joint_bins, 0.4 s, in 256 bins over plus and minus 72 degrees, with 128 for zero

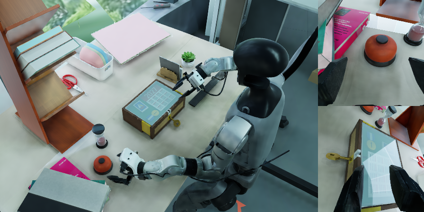R joints -41 -60 38 -22 20 12 34, 294 -26 131, 38 80 -47, 82 -6 57, 34. L joints -16 2 45 -15 14 39 -28, 319 332 52, 89 29 -35, 31 -95 1, 84. Camera -129 679 1012, 38 -52 -76, -81 -59 0

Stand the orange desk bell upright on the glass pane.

128 128 128 128 128 128 128 104 128 129 128 128 127 128 128 254
